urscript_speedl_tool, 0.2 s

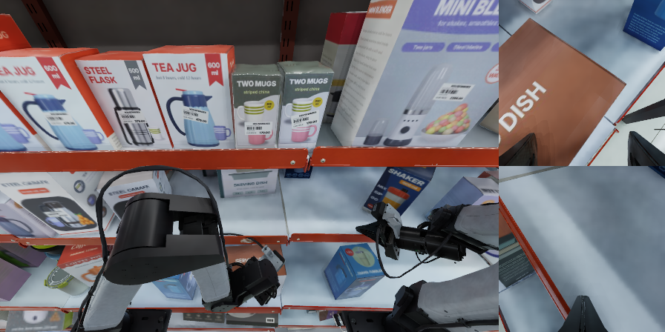R 330 498 297, -64 54 55, 57 -14 81, 0. L 56 641 227, 50 73 46, 67 1 -74, 60. Camera 883, 0 64 77, 100 1 0

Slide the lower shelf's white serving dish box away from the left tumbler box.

speedl(in_tool([0.081, 0.017, 0.085, 0.01, -0.05, -0.68]), a=5) # right
rq_move(255) # right
speedl(in_tool([-0.091, -0.084, -0.073, 0.00, -0.20, 0.47]), a=5) # left
rq_move(99) # left
